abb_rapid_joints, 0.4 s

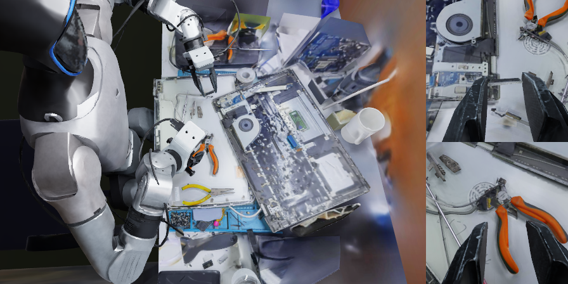R joints -23 -47 32 -50 86 64 -43, 189 -42 67, 44 47 -76, 73 -69 0, 32. L joints -6 75 -18 -24 -39 15 -42, 229 113 77, 27 -75 -60, -95 -31 -4, 26. Camera 222 -244 712, 2 32 -95, 100 -5 0
T_ROB_R: MoveAbsJ [-22.6,-47.3,32.4,-49.8,86.4,63.8,-43.2], vmax, fine, tool0;
T_ROB_R: g_MoveTo 32.1;
T_ROB_L: MoveAbsJ [-5.5,75.3,-17.7,-24.0,-38.8,15.2,-42.3], vmax, fine, tool0;
T_ROB_L: g_MoveTo 26.3;

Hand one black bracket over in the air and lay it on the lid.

T_ROB_R: MoveAbsJ [-21.8,-47.2,33.2,-50.3,85.4,63.9,-43.4], vmax, fine, tool0;
T_ROB_R: g_MoveTo 32.7;
T_ROB_L: MoveAbsJ [-5.0,78.4,-17.8,-10.0,-33.7,3.4,-58.5], vmax, fine, tool0;
T_ROB_L: g_MoveTo 0.0;
